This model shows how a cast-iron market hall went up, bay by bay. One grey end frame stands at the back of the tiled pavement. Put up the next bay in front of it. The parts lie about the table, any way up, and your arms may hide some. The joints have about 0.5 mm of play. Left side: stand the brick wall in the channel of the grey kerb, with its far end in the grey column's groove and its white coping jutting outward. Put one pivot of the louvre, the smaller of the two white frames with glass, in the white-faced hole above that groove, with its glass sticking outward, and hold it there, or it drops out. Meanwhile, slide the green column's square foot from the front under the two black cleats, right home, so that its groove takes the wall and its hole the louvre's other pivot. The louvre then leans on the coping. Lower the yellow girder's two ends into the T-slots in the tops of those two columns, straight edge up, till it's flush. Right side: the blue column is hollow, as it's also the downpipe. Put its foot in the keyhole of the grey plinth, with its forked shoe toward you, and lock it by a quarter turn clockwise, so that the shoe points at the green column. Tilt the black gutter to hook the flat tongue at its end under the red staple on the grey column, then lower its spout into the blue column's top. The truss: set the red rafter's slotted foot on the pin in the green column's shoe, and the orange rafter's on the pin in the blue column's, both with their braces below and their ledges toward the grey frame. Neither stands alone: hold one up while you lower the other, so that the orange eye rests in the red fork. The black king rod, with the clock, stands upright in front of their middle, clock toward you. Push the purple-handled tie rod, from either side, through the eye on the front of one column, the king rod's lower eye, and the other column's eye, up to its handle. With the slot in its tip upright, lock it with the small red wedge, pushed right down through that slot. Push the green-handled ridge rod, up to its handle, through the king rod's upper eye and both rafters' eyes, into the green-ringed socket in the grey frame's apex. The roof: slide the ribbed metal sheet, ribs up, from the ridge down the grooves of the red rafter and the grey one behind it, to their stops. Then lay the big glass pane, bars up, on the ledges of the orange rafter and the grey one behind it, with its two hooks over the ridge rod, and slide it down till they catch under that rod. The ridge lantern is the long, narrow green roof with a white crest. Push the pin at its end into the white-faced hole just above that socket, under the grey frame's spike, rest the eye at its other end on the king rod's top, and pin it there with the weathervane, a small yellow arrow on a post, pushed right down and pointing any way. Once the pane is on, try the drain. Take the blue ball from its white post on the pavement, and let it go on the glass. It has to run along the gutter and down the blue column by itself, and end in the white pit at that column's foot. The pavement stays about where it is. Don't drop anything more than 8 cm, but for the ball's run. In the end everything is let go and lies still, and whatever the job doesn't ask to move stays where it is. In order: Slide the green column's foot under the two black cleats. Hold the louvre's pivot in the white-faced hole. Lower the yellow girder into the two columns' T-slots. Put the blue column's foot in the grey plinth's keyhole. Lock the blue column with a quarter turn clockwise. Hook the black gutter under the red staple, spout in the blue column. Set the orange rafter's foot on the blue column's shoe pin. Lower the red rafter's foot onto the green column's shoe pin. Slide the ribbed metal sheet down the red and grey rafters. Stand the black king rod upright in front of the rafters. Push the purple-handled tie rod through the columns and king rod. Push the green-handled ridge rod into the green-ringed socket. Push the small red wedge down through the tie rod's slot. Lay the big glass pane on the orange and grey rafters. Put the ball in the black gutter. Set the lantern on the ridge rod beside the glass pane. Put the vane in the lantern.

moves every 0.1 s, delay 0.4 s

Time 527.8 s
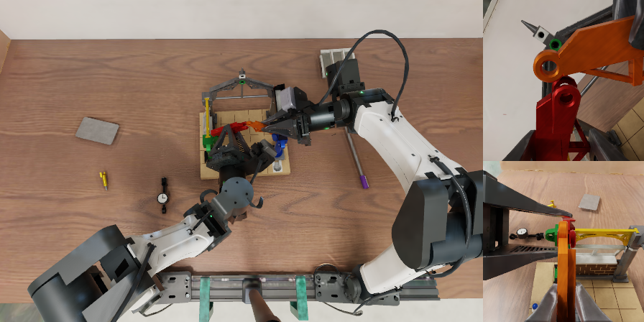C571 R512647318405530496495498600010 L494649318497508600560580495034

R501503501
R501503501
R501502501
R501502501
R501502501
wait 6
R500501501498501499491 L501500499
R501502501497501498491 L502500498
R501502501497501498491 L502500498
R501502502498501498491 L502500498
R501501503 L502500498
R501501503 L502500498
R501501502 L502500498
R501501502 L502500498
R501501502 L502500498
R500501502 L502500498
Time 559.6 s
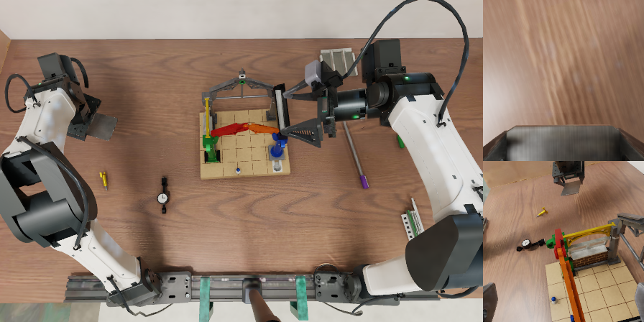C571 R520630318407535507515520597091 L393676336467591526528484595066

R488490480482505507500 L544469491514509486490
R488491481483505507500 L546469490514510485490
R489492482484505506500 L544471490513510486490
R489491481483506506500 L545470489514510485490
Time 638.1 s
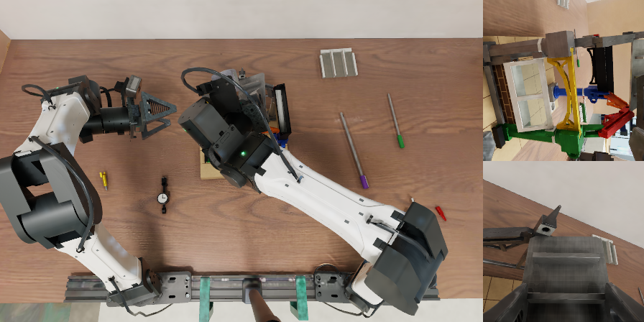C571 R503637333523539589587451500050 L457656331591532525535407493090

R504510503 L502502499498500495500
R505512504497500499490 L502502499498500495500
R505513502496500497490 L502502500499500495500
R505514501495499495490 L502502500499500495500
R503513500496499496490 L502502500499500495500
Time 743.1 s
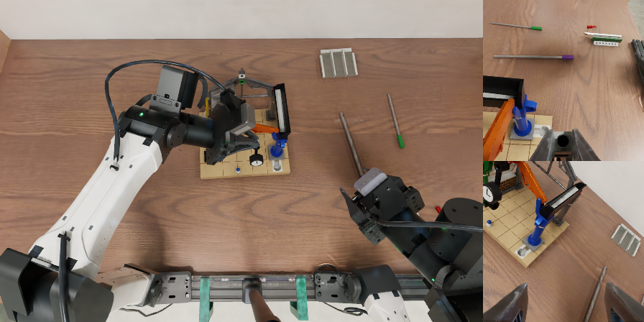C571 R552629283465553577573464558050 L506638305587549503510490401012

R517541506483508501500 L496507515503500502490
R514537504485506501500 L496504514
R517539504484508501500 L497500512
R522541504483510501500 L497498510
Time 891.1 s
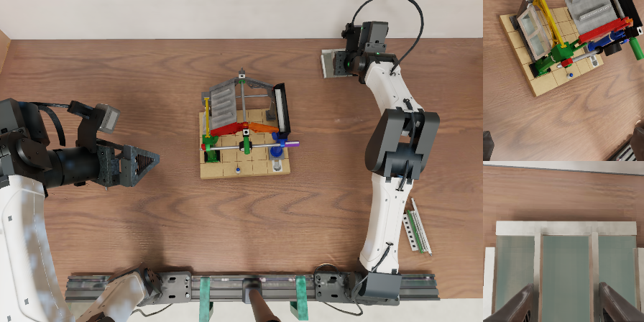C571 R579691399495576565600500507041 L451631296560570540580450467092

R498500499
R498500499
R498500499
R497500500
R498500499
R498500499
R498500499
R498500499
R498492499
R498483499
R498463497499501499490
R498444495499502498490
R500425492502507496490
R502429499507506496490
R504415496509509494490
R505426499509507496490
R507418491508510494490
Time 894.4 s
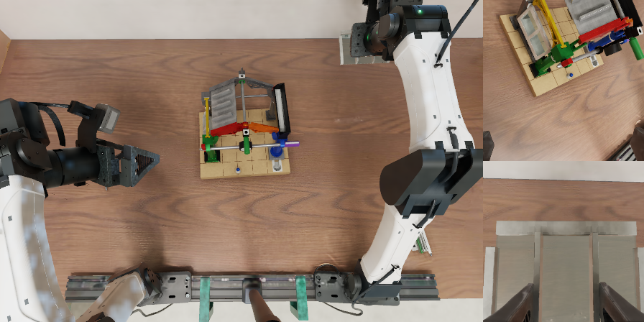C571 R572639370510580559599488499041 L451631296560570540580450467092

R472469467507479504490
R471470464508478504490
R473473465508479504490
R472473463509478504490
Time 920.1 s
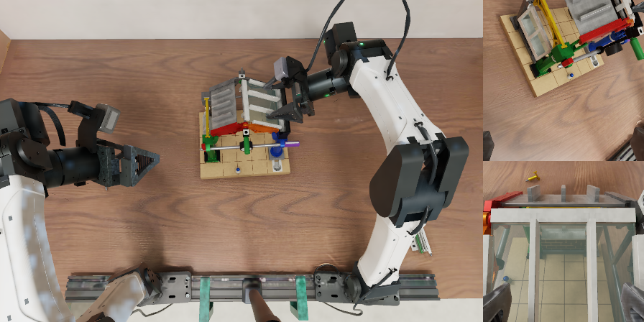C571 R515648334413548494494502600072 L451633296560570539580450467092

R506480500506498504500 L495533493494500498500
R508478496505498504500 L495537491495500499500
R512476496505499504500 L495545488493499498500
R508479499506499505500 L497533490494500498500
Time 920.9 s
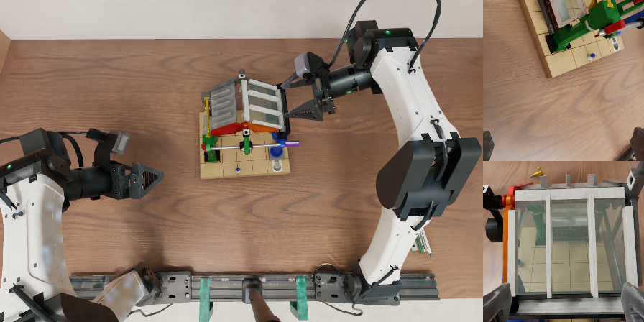C571 R526643333413549495496503600072 L448657292563571532578442476092

R520470490506506502500 L503529483494500498500
R524470487505508502500 L504531481494501499500
R533469487505511501500 L506537475493501498500
R523473489504508501500 L504527482494501499500
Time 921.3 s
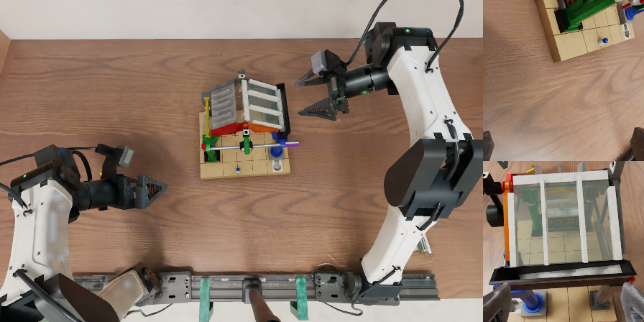C571 R535642335413549501502503600072 L448667288565571529576438480092

R521475487504508500500 L506519485495504501500
R523477484502509500500 L508514489495507503500
R531475482503512500500 L511516486494510504500
R522476485503509500500 L508513489495508504500
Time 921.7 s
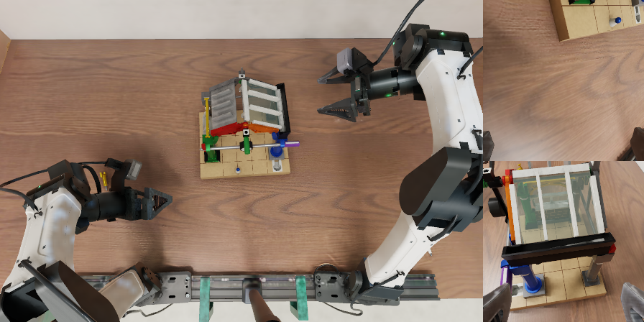C571 R546638334414549512514500599072 L450676282566570525575436484092

R520477483503509500500 L508511490495510505500
R522479480501511500500 L509509491494512507500
R529478477501514500500 L511508491494514508500
R519479482502510500500 L505505495496510507500
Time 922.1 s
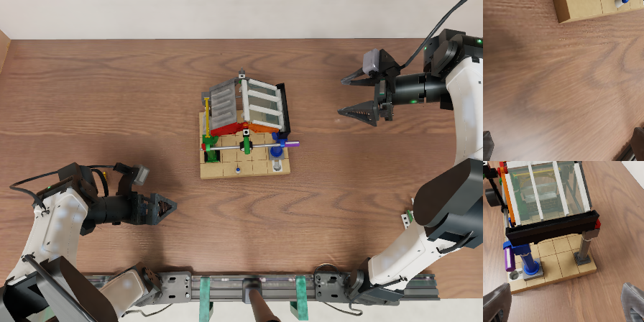C571 R557635331417551522525499597072 L452679280566573519575437481092

R517480480502510500500 L503503497496509508460
R519482477501512501500 L504502498496511509460
R526482474501515500500 L506502498496513510460
R527480471501516499500 L506502497496513511472
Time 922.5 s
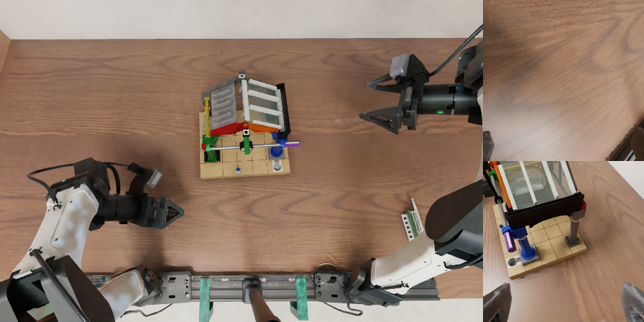C571 R568632327421553533537498593072 L456681277564577508575440473092

R524482470501516499500 L505501497497513512483
R520484471501515500500 L504501498497512511500
R518486469500516500500 L504500498498513512500
R518488467500517500500 L505500498498514513500
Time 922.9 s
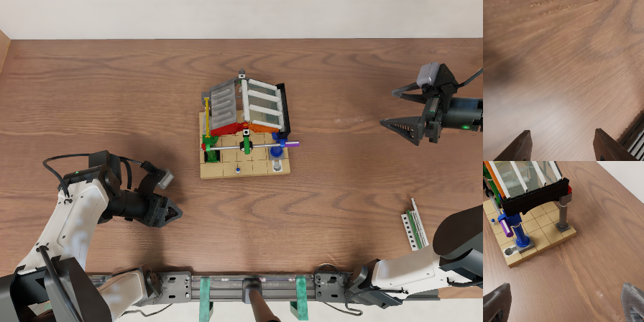C571 R578630320428554544551498586072 L459681276558581497575445464028

R514488470500515499500 L504500499499512512500
R513489469501515499462 L504500499500513513500
R512492466500517500462 L505499498500514514500
R508493471500514500482 L503499500500512512500
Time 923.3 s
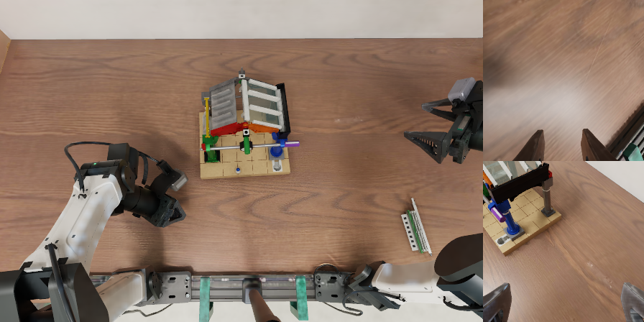C571 R588629311439556556566498575072 L463681274548587486573452452025

R506493470500515500500 L503498501501512513500
R507496467500518500500 L505498500502514514500
R503496473500515500500 L504498501502511511500
R501496472500515500500 L504497501503512512500
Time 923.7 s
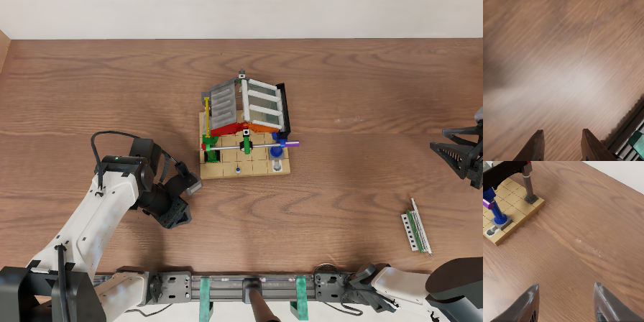C571 R596628301452558565579496562035 L466680273536591480569459440025

R502499469500518500500 L506496500504515514500
R502503464499522500500 L509494500506518515500
R500503464499522499500 L509493502508518516500
R498505466499523499500 L509492502509518515500
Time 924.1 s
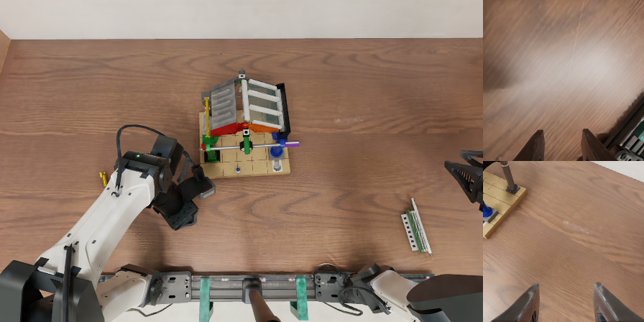C571 R601628291465560572588495547035 L469680271524594476563466430025

R497508467499523500500 L510492502510518515500
R494511470499523500500 L511491502512518514500
R494512472499522500500 L512490503513518514500
R495513476499520502500 L513488503514517513500
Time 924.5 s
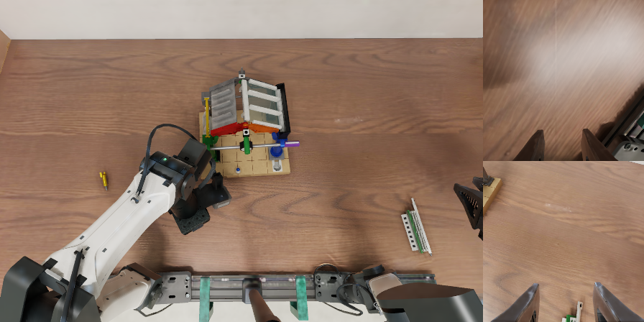C571 R604631278486562577597494522035 L474678269507597478548478415025

R497514480499518504500 L514487503515517512500
R504514491501510510500 L515486502516517511500
R511515500502502516500 L517485502517517510500
R518518507504497521500 L518485505517518509500
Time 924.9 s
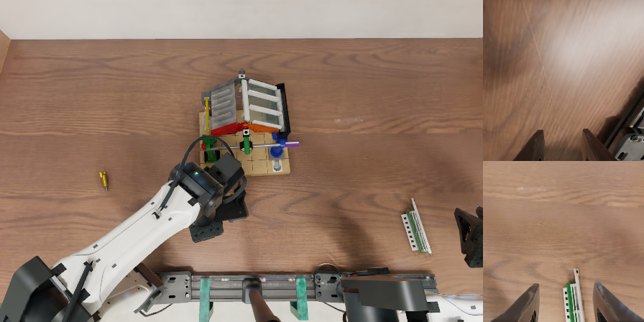C571 R605635267508565576600493496035 L480675267493599488528491405025

R522519510504495521500 L518486509516518508500
R523517513504494519500 L517491521514519509500
R524516516504493516500 L516496532512520510500
R523518518504493515500 L514500539510522512500
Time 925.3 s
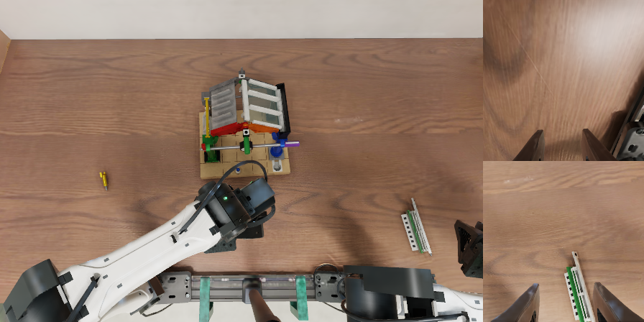C571 R609642264502566575599510489035 L487671264484599504506505400025

R521521519505493515500 L514501541509524512500
R515512516505495508500 L510499532507519509500
R514513516505495507500 L508499532507518510500
R515516518505495508500 L509500535506519510500
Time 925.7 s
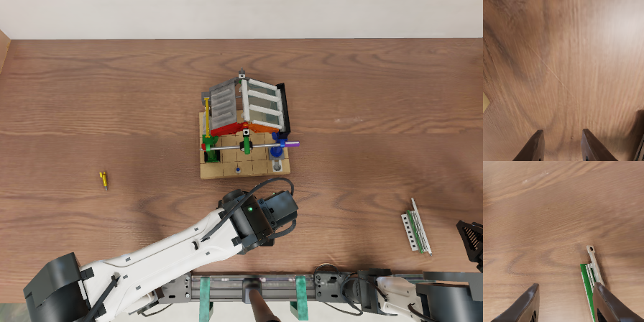C571 R617653266477562575591540494035 L492671269477596516486513402025

R513515518505496507500 L509500532506516509500
R509519518505496509500 L507501532505517511500
R510521519505496509500 L508501533505518511500
R509521519505497508500 L507502532505516510500
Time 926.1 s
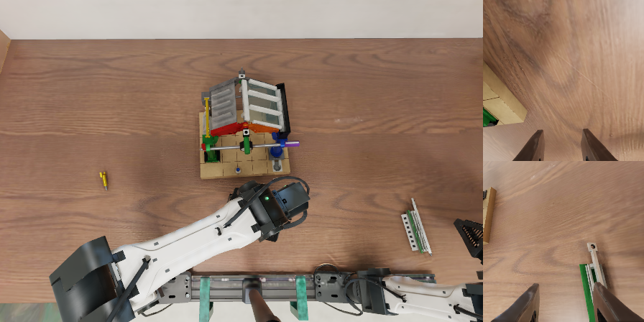C571 R621662269463557573583555499035 L496672277474594524467515407025

R505523518505497509500 L505502532505516512500
R505525519505497509500 L506502533505517513500
R504524518504497508500 L506502532505516512500
R502520517504498507500 L505504534504517514500
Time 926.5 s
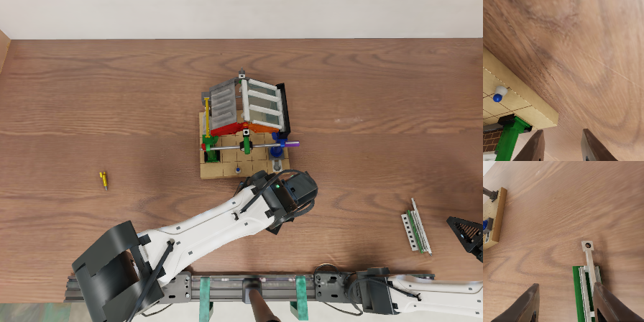C571 R623673271450549572572569503035 L498675285470591530451512414025

R503513515504499503500 L504504534504516514500
R504509514504499501500 L503504531503514513500
R505503513504499499500 L499505525503511511500
R506498512504500497500 L499505522503508508500
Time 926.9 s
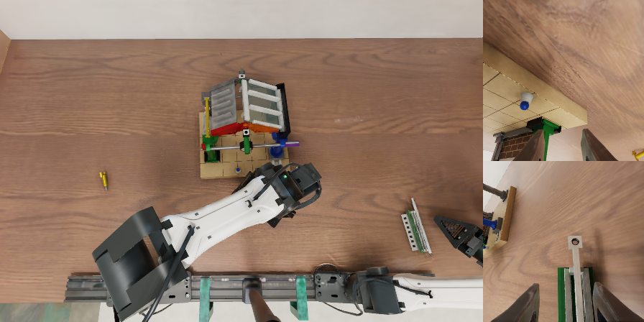C571 R622683274441540570560580505035 L500677292467587535437508422025

R505494511504500496500 L497505520503506506500
R505494510503501496500 L497505517503505506500
R505494510503501496500 L496505515503504506500
R504494510503501497500 L495506512503503505500
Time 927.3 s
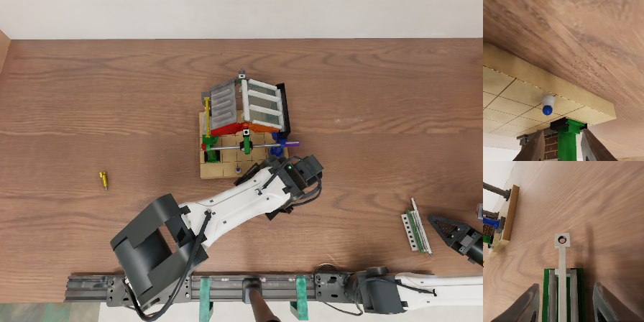C571 R622687274439537570557582506035 L501680298464585539428502430025

R504493510503501497500 L493507511503501505500
R504494510503501497500 L491508509502500505500
R504494510503500497500 L490509507501500505500
R504494510503500497500 L490508505501500505500
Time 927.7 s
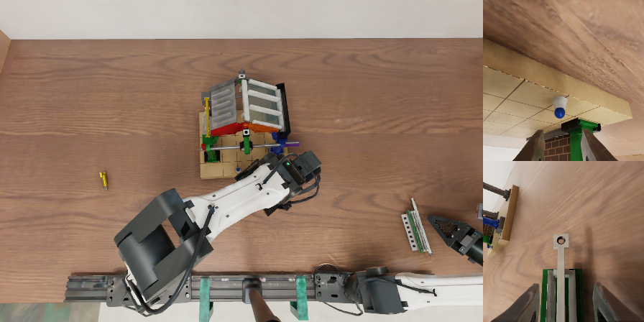C571 R622687275439537570557582506035 L502681302465584542426502433025

R504494510503500496500 L490507503501501506500
R504494510503500496500 L491506502501500505500
R504494510503500497500 L492506503501500505500
R504494510503500497500 L492505503501500505500
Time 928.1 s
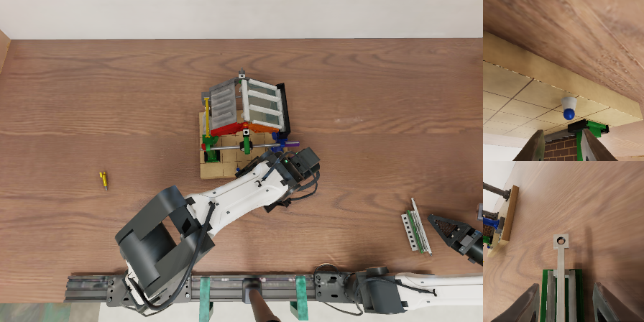C571 R622687275439537570557582506035 L501682304465584542426503433025

R504494510503500496500 L492505503501500505500
R504494510503500496500 L492505503501500505500
R504494510503500497500 L492505503501500505500
R504494510503501497500 L492505503501500505500
R504494510503500497500 L493504502501500504500
R504494510503500497500 L495503501501500503500
R504494510503500497500 L498501501
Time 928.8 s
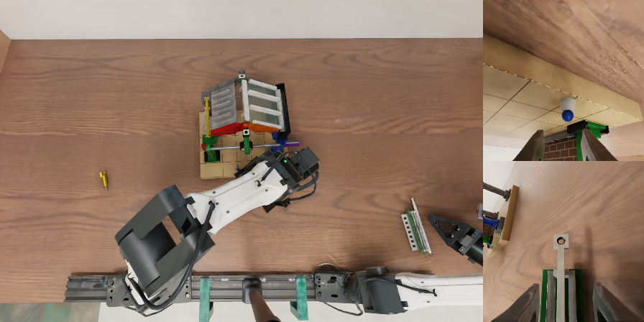C571 R622687275439537570557582506035 L501682304464583542425502434025

R504494510503500497500
R504494510503501497500
R503494509502501497500
R503495506502501497500
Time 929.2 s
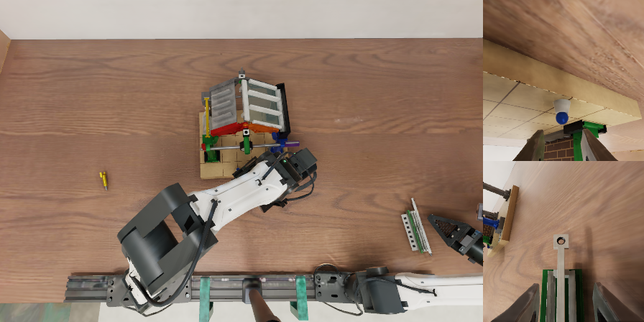C571 R622687275439537570557582507035 L499683304462582543425500434025

R503495504
R503496503
R503496503
R503496503
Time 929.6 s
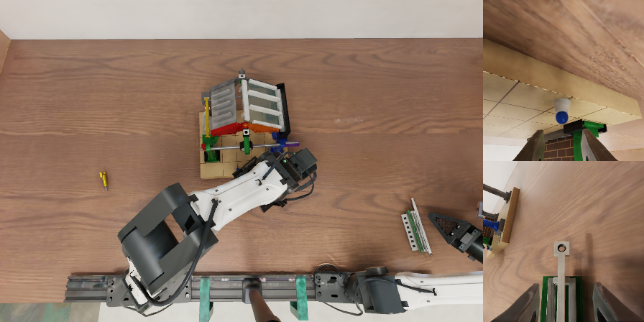C571 R622687276439537570558581508035 L499683304461582543425500434025

R503496503
R503496503
R503496503
R502496502
R502496501
R502496501
R502496501
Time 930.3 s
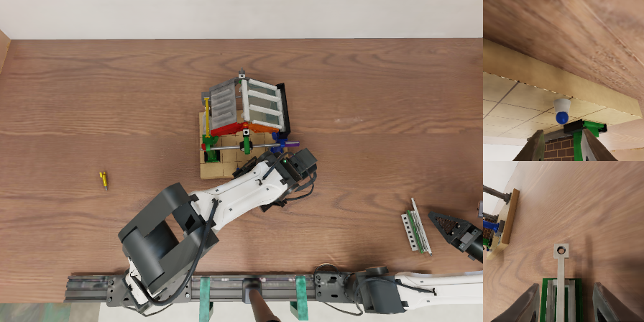C571 R622687277439536571558581508035 L499683304461581543425500434025

R502496501
R502496501
R502496501
R501497501
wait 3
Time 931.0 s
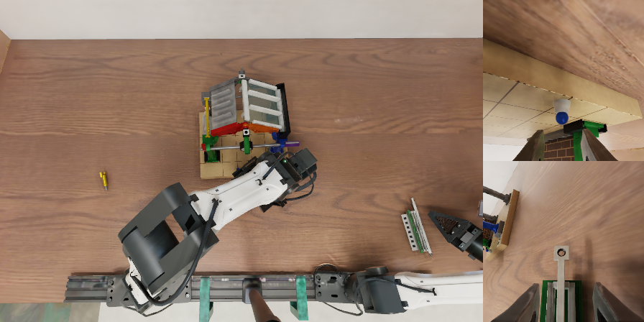C571 R623686277440537571559580508035 L499684304461581543425500434025

hold
L499503502
L498506503
L497507504
L496507504
L497505503
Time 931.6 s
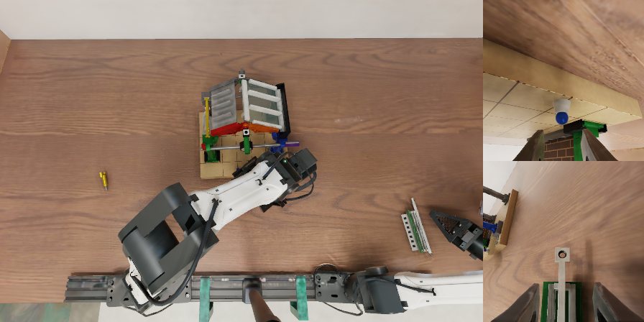C571 R623686277440537571560580508035 L499684304462581543425500434025

L496505503500500500500
L497506504
L497505503
L498503502
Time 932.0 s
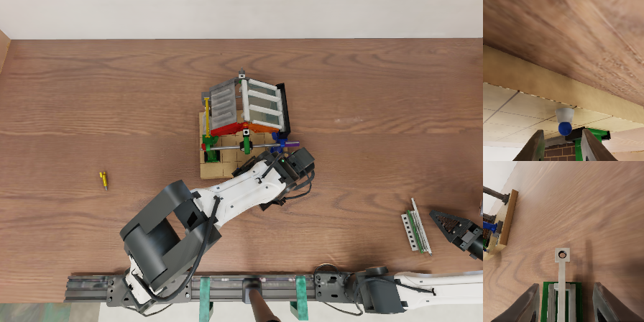C571 R623686277440537571560580509035 L499686305462582543426500433025

L498501501
hold
hold
hold
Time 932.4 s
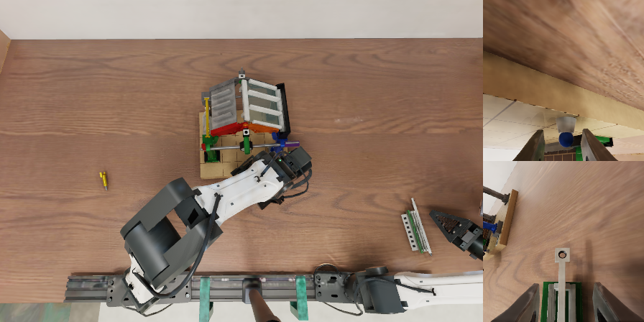C571 R623686277440537571560580509035 L498688306462582543426501433025

hold
hold
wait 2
L500499500500500500495
L500499500500500500495
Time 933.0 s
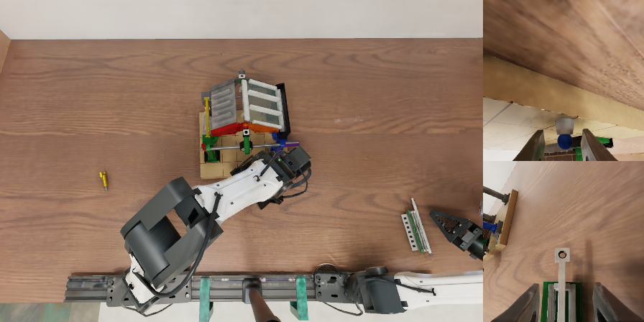C571 R623686277440537571560580509035 L498688307462582543426500433025

L500499500500500500495
L500499500500500500495
L500499500500500500495
L500499500500500500495
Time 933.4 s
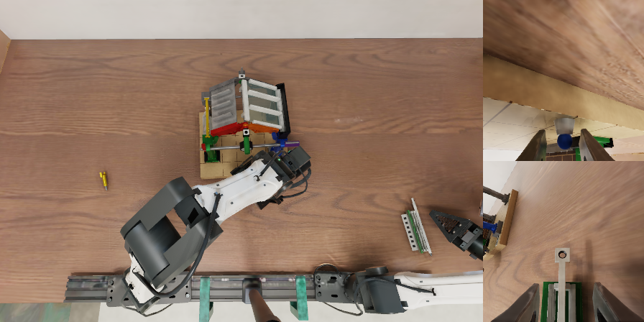C571 R623686277440537571560580509035 L498688307462582543425500433021

L500499500500500500495
L500499500500500500495
L501499500500500500495
L501499501501500499495
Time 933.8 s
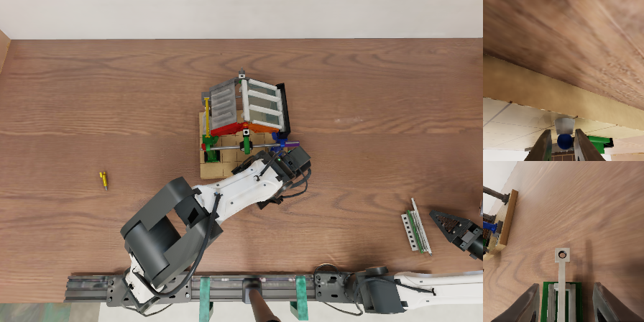C571 R623686277440537571560580509035 L498688307462582543425500433014

L501499501501500499495
L501499500501500499495
L501499500501500499509
hold
